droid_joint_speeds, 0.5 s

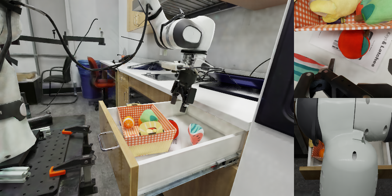R joints -4 27 5 -111 -1 126 8, 567 15 174, -21 3 -98, 11 99 0, 88. Camera 240 -469 387, 35 89 -29, 94 -35 5

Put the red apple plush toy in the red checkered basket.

[0.10, 0.16, -0.04, -0.05, -0.16, 0.18, 0.21, 0.00]
